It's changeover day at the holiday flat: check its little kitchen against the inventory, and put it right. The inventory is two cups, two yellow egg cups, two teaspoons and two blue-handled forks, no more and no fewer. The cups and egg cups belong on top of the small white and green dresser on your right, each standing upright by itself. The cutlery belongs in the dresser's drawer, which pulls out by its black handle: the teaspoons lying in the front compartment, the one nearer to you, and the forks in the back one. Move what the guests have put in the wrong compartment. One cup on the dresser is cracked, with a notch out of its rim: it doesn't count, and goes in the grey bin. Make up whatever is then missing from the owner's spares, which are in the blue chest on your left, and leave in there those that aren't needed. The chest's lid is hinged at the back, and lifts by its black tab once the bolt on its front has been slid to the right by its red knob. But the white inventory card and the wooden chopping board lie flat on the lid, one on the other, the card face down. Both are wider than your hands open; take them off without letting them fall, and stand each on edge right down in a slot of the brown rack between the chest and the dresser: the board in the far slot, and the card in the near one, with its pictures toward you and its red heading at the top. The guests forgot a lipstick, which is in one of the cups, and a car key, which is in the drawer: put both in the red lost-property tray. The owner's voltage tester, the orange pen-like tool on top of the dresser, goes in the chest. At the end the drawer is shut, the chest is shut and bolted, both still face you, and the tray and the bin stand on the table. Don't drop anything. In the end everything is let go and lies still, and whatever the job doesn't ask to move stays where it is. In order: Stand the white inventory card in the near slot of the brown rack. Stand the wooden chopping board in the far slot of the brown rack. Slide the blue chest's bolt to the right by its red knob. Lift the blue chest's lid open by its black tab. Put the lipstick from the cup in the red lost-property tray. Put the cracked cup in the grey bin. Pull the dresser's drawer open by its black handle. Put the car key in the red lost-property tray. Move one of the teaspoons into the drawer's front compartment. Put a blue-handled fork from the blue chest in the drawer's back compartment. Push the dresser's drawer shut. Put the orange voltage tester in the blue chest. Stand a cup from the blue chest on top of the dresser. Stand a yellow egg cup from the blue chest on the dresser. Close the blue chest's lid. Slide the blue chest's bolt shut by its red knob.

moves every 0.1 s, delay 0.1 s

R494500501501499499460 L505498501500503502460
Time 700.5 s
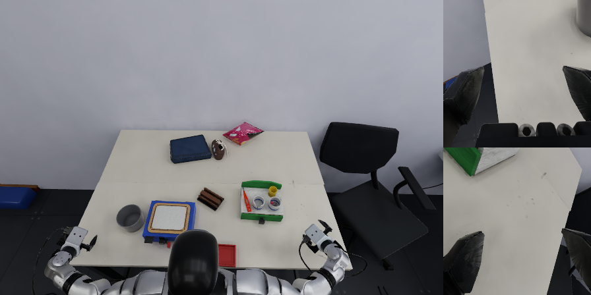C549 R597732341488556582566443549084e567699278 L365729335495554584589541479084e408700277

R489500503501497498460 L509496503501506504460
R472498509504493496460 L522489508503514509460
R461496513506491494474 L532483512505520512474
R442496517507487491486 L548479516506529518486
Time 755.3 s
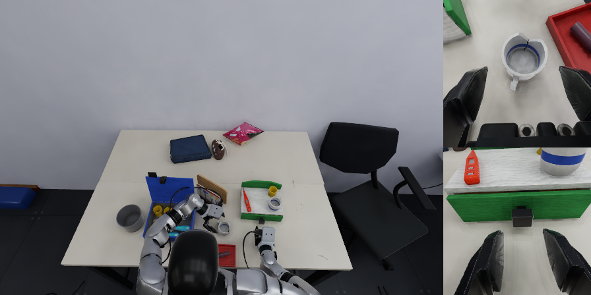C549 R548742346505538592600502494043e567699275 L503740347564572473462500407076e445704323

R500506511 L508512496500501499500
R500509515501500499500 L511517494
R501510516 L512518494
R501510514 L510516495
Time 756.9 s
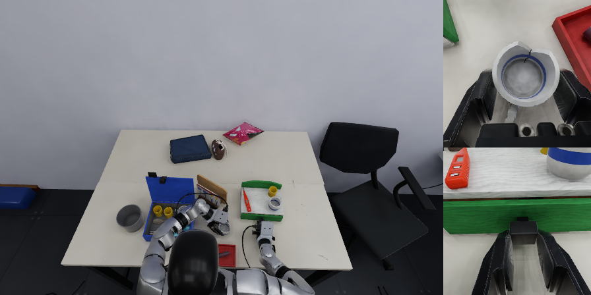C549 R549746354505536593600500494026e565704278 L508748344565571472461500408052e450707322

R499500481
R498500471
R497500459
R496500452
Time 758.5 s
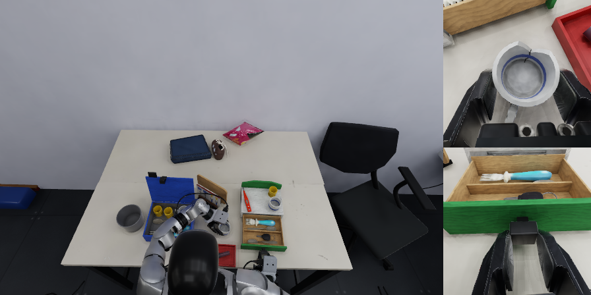C549 R547746321505537593600500494026e564695260 L508748344565571472460500408052e450707322

R498502496499499500510e498500494
R498503497
R499501499
hold
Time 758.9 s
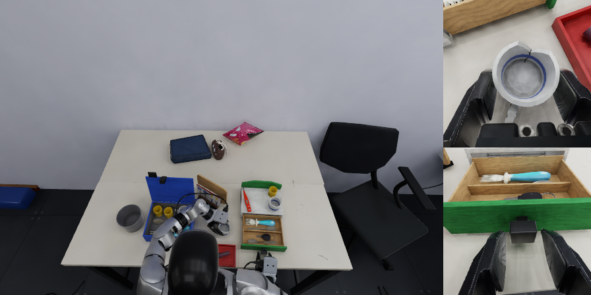C549 R547745320505536593600500494039e564695259 L508748344565571472460500408052e450707322

hold
hold
hold
hold
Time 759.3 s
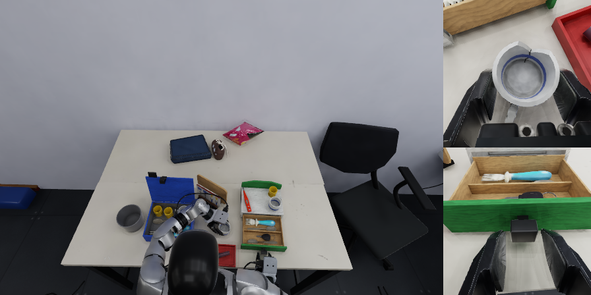C549 R547746320505536593600500495039e564695259 L508748344565571472460500408052e450707322

hold
L500497500
L499494500
L497485501500498501490
L495475502500497501490
L487460507500491501490
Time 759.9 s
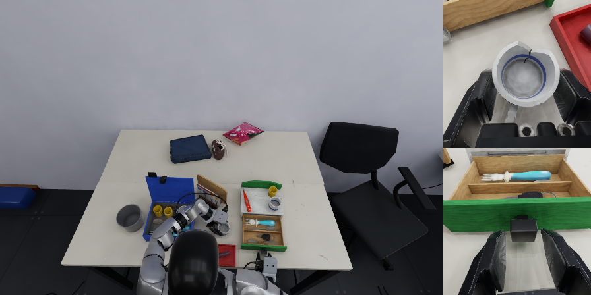C549 R547746320505536593600500494039e564695259 L507747344563573472462498407052e448706322

L480449511500486501490
L465442515500478504490
L458440515500474506490
L448442516500470508490
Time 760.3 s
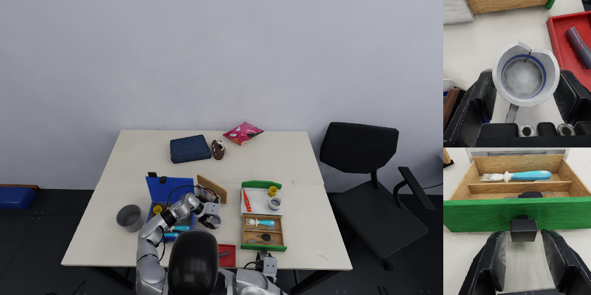C549 R547746320505536593600500494039e564695259 L495733348562577484483494402052e437701322

L443446516500469509490
L437454514502470510490
L434459513503472511490
L431465510505474512490
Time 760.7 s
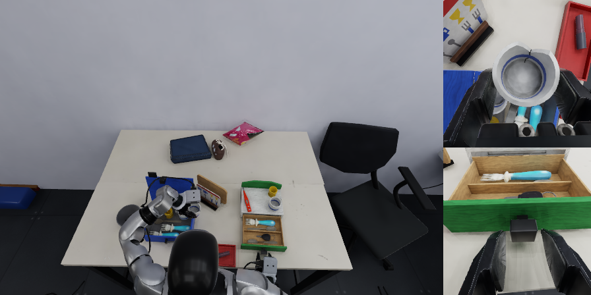C549 R547746320505536593600500494039e564695259 L473718353552586506521494402052e425689318

L429468510505475513490
L425476509506475514490e478468471
L424478509506475513490e482472471
L423485506505474510490
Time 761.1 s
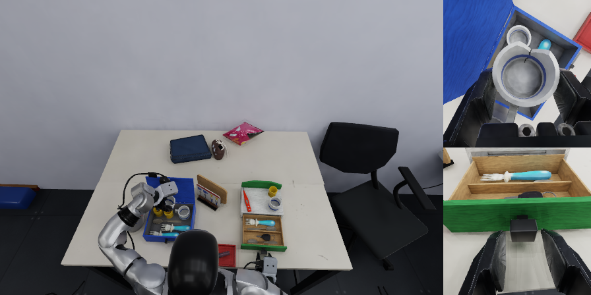C549 R547746320505536593600500494039e564695259 L446709356531592523550505414052e416678310

L424489505505475509490
L426494505502473506490
L431499504499472501490
L442512502495473495490
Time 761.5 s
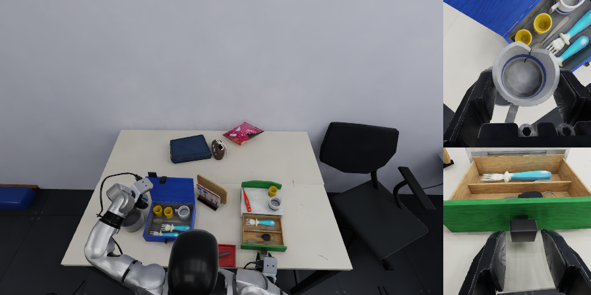C549 R547746320505536593600500494039e564695259 L423707357515594531571511430052e412674302

L450522500494474492490
L466535500494479491490
L477543501495483491490
L488541502499490494490
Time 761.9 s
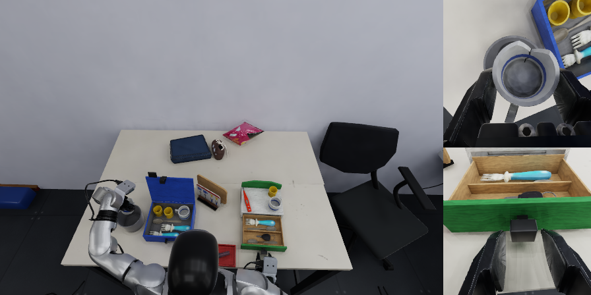C549 R547746320505536593600500494039e564695259 L405720356513597523590498456052e413678305

L492534505503494497490
L496519506505498498490
L498508508505499499490
L497498507505499500490
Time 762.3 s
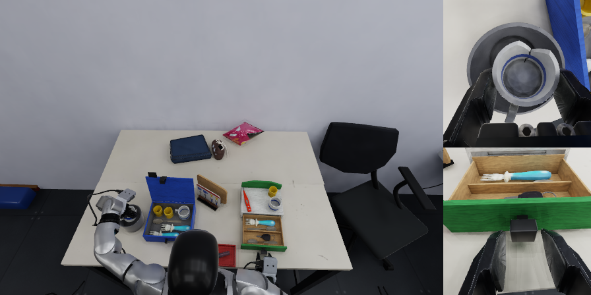C549 R547746320505536593600500494039e564695259 L404733355516597520592493462052e413684306

L498495505504499500490
L498493504503499500490
L497493504503499500490
L497493504503499500490
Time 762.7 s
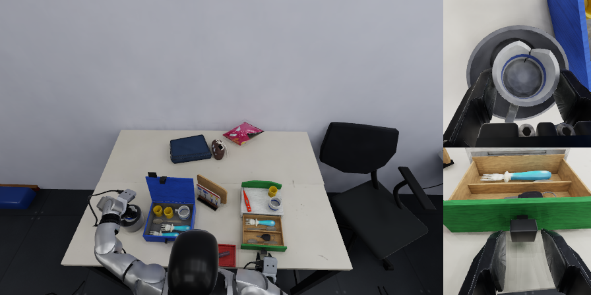C549 R547746320505536593600500494039e564695259 L404735356516596522592493462052e413685306

L497492504503499500490
L497493503
L498496502
L499498501
hold
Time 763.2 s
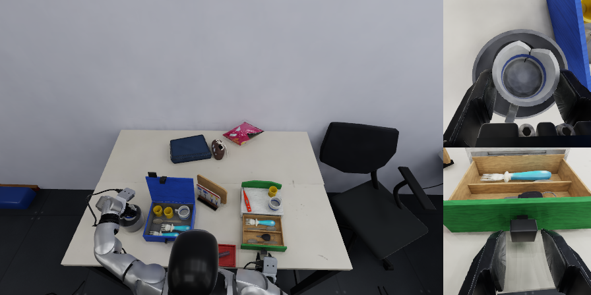C549 R547746320505536593600500494039e564695259 L403733357516596524592494462052e413685306

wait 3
L500502499
L500505498
L499512497500500501490
L501518498
L501521500
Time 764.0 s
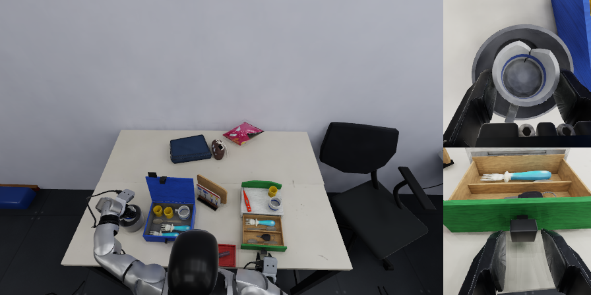C549 R547746320505536593600500494039e564695259 L402736356515596524593495464052e413686306

L503521501
L502519501
L501516500
L501511501
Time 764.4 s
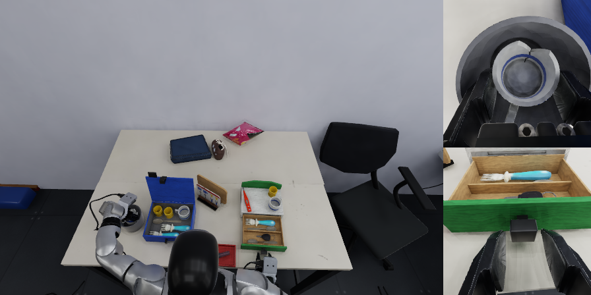C549 R547746320505536593600500494039e564695259 L403742356515596524593495463052e413689306

L501508500
L501505499
L501503499
L502503499
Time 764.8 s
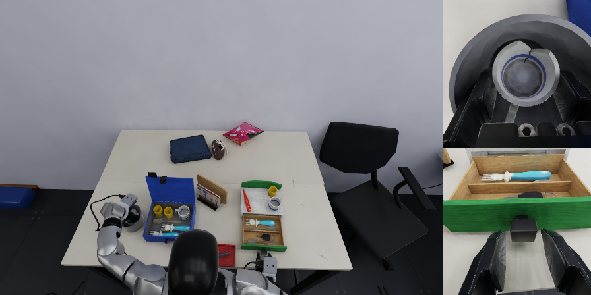C549 R547746320505536593600500494039e564695259 L403744356515596525593496463052e413690306

L501502499
L501502499500500500514
L501502499500500500506
hold
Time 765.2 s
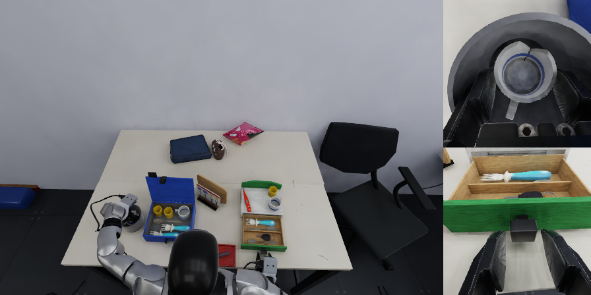C549 R547746320505536593600500494039e564695259 L403745356515596525593495463057e413690306

hold
hold
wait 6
R499499497 L500497500
R499498494 L499493499
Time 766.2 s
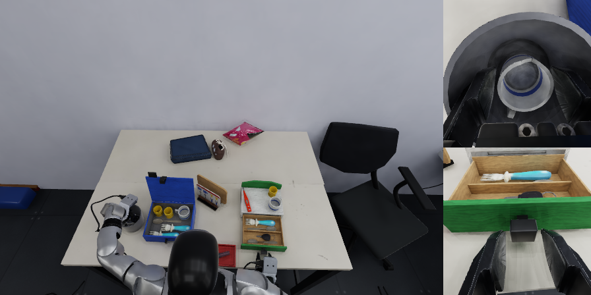C549 R547746319505537593600500494039e564695258 L403745356515596525593495463057e413690305

R498494487 L499484498
R498490481 L499476497
R494486478502497498500 L497464497502500497500
R490483479503494496500 L496456496503499494500
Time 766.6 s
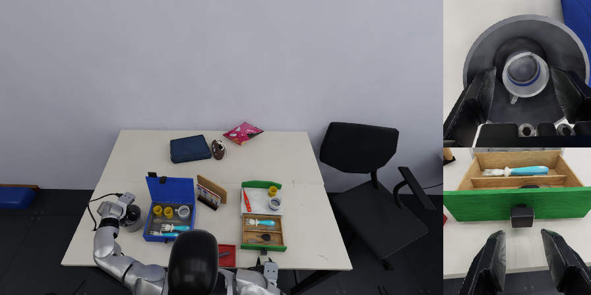C549 R546745315506538592600500494039e563693256 L402740355514596526593496464057e412688304

R480482490505487491476 L495452502508498489500
R473483500507482486476 L493452506512498485500
R462486516508474479487 L493461512521501482500
R456488525509470475500 L493467516528504480500
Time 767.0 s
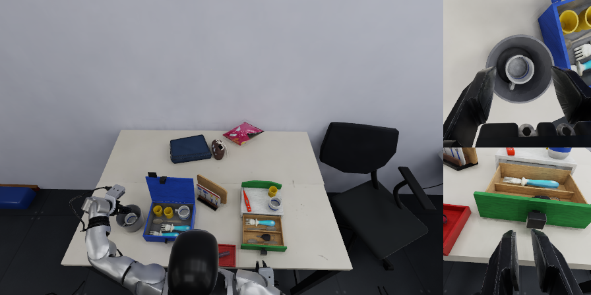C549 R539739311495532594599488509017e563689255 L400721357527589538592487464057e411681302

R452489533510467472500 L496476514536507483500
R452491533510466471500 L495480510541508487500
R455491534509467470500 L496479503540508492500
R458491534508468470500 L495470503540506495500
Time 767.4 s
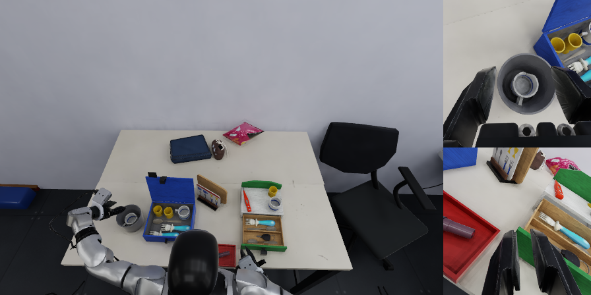C549 R523735323467527590579455542016e566692263 L397717358545564563587484453057e409685297

R471488537503473470500 L493473498530503498500
R482485539498478470500e506502540 L493475497522501500500
R503481542490487471500e506489543 L496483499512500500500
R518477544485494471500 L498491500506500500500
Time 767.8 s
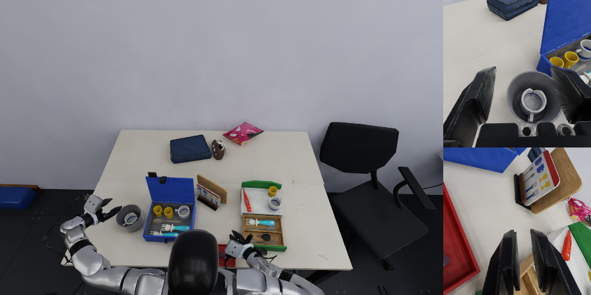C549 R513730337449539577539431561016e569693276 L395710357549540577585497448057e407688292

R534479539478498473500 L500494501503500500500
R541483533473502475500 L499497500
R549494521467504479500
R551501510464505482500 L499498500
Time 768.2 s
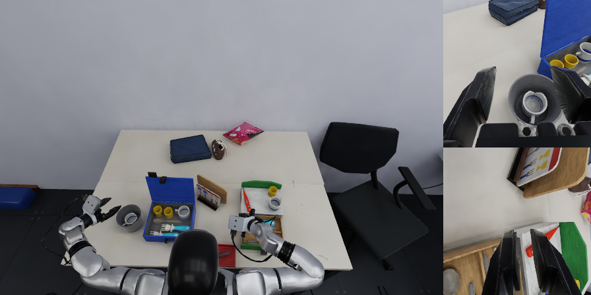C549 R522722350462572559512441580016e569685292 L395709357549538578585499447057e407688291

R553513491462506486500
R551515482466506488500
R541523473472505493500
R533525474479506495500
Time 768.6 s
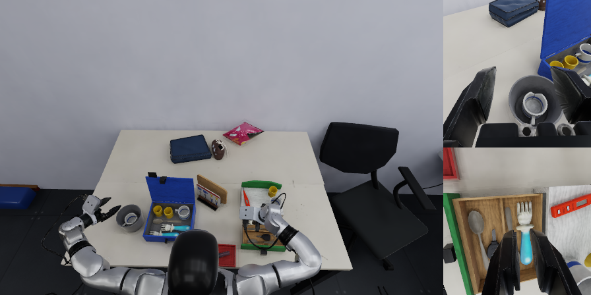C549 R538728345478596519509482598016e567681297 L395708357549537579585499447057e407688292

R521525481487505498500
R513521489493503498500
R506513500
R502508506
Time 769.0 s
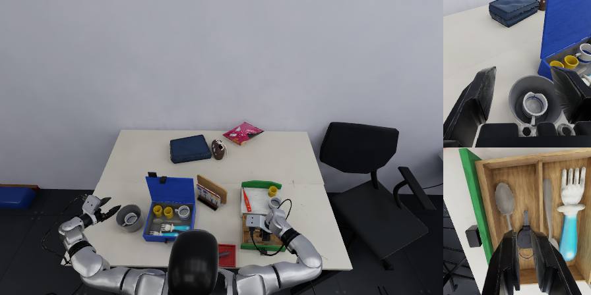C549 R544738336481598501513502599016e568682296 L395708357549537579585499447057e407688291

R501501510504501500500
R502496509504501500500
R502493510504501500500
R501493509504501500500
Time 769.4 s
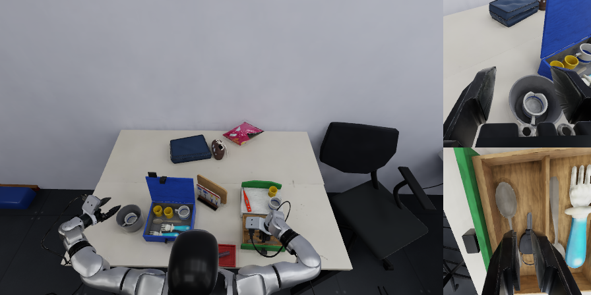C549 R544742335482598499513503599016e568683296 L395708357549537579585499447057e407688291

R502493510504501500500
R502493510504501500500
R502494508504501500500
R500496505
R500497503
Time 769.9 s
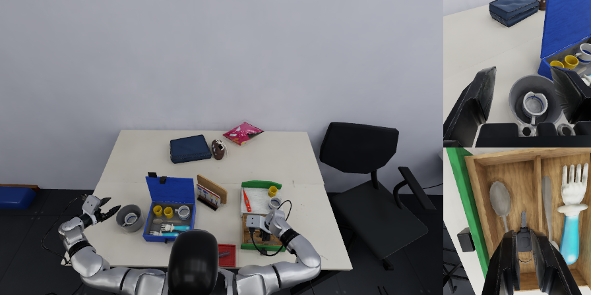C549 R545741337482598502514500599016e568683296 L395708357549537579585499447057e407688291

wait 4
R500503499
R500506499500502500500
R499514498500503500500
R498521496499503500500
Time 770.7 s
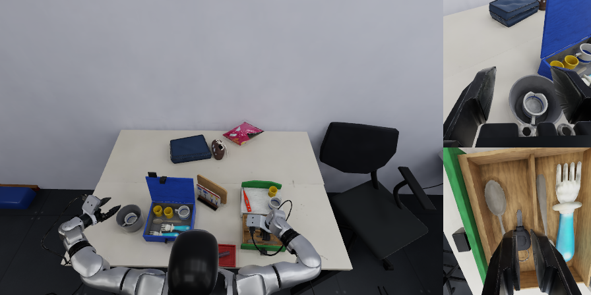C549 R545741338482598504516498599016e568684296 L395708357549537579585499447057e407688291

R497522496
R498520498
R500514499
R500510498
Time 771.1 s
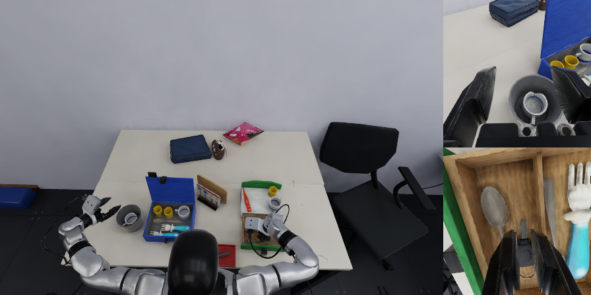C549 R544747337482598504518499598016e567687297 L395708357549537579585499447057e407688291

R500506498
R499504498
R500503498
R499503498
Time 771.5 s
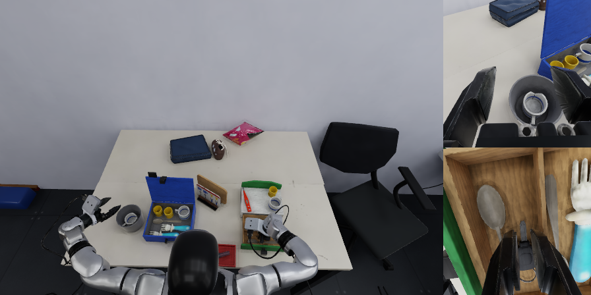C549 R544748337482598504518499598016e567688297 L395708357549537579585499447057e407688291

R499503498
R500502498
R500502498499500500484
R499502498499500500484
R499502496498500500495
R499502497498500500495
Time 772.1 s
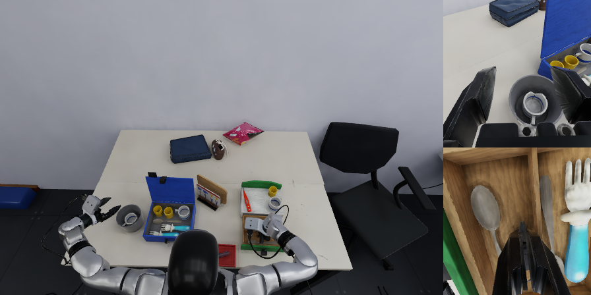C549 R544749338483598506518498598006e567688297 L395708357549537579585499447057e407688291

R499502497499500501495
R499502497
R499502497
R500501498
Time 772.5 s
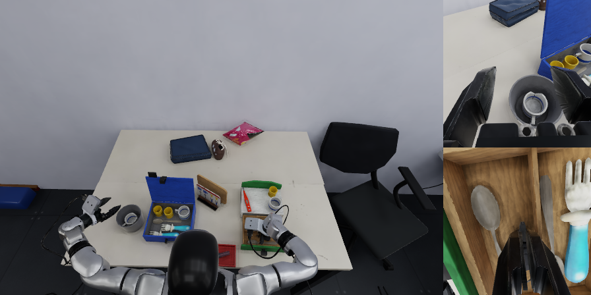C549 R544749338483598505518498598006e567688297 L395708357549537579585499447057e407688291

R500501498
R500501498
R500501498
R500502498
R500502498
R500502498
R500501498
R500501498
R500502498
R500502498
R500500498
R500498498
R500493498
R500487498
R496476502
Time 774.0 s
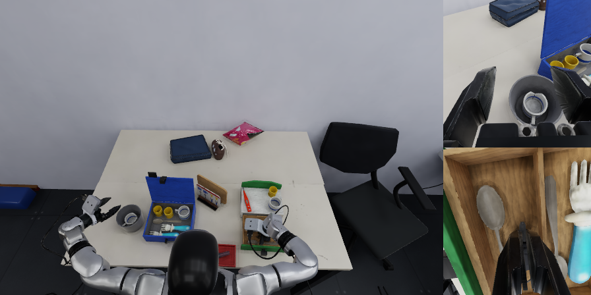C549 R544748336482598503517500598006e567687297 L395708357549537579585499447057e407688291

R490468506503501502495
R474465510505502506495
R461465511506503509495
R442469514508503513495
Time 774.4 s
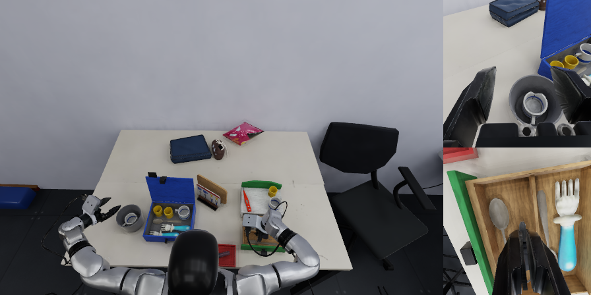C549 R539739338478598505519499598006e567685298 L395708357549537579585499447057e407688291

R432474513508503516495
R427476509504502516495
R428476506501500514495
R430478496496496510495
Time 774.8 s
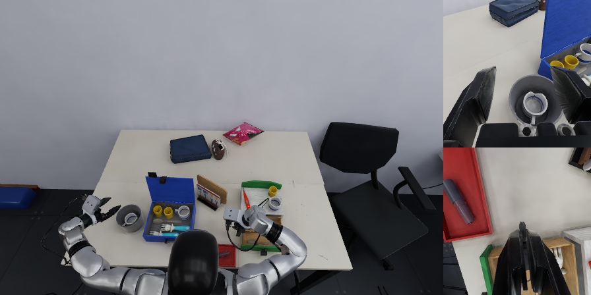C549 R513730341459591510519498598006e559691309 L395708357549537579585499447057e407688291

R433481488492492507495
R442488478490487499495
R449496470490483494495
R466511463497481485495
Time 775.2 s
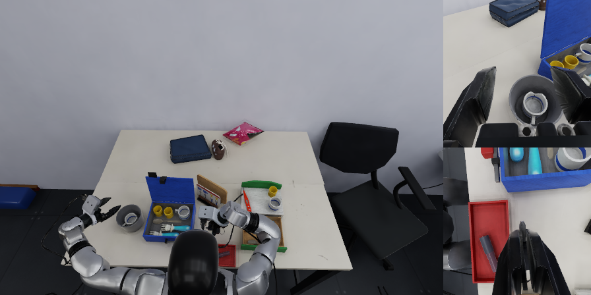C549 R487724335452587495504508600006e542694323 L395708357549537579585499447057e407688291

R479523460503479480495
R494537463508481479495
R501547471511485482495
R505547484510491488495
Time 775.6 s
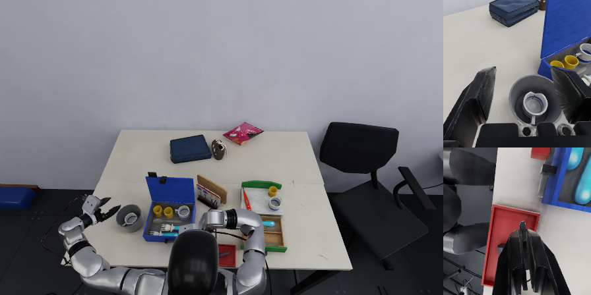C549 R479733322474596489481506598006e527690328 L395708357549537579585499447057e407688291

R504543492507495493495
R501531501505498497495e498501500
R498521505504499500495e499494502
R498511504
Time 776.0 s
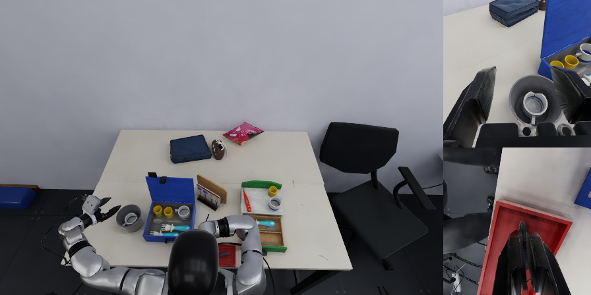C549 R480748318484598494475502597006e524694327 L395708357549537579585499447057e407688291

R498506501
R498500502
R498498503e499493502
R497498503502500501514e499493502
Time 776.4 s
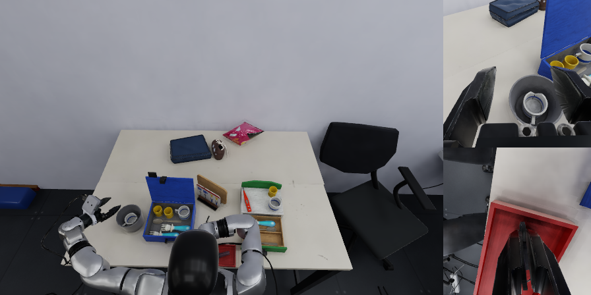C549 R481750318484598494475502597006e524693327 L395708357549537579585499447057e407688291

R498498502502500501512
R498498501501500501508
R498497501
R498498501
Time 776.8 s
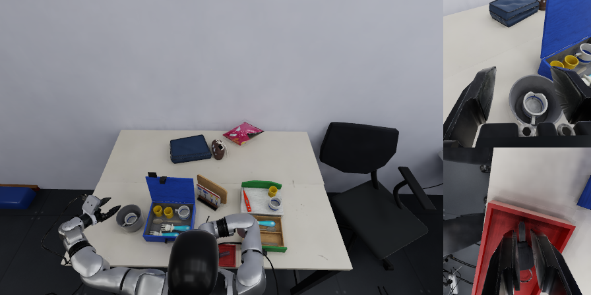C549 R480750319483599496475500597016e524692328 L395708357549537579585499447057e407688291

R498498501
hold
hold
hold
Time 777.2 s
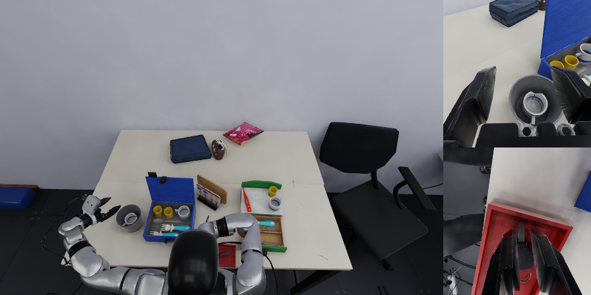C549 R480750319483598496475500597016e523692328 L395708357549537579585499447057e407688291

hold
R501497501
R501494501
R504489501500500501500
R507485502500500502500
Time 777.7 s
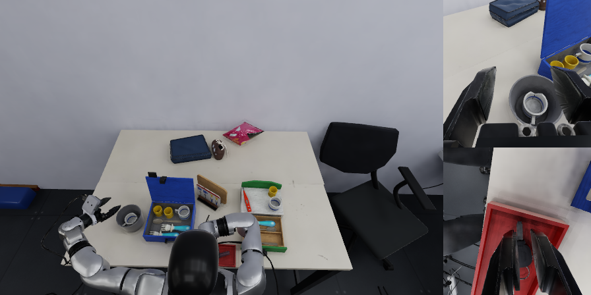C549 R480749319482598496475500597016e525690328 L395708357549537579585499447057e407688291

R517482507501502506500e530479501
R524481510501503510500e545478496
R537484512501507513494
R545487513501508514494
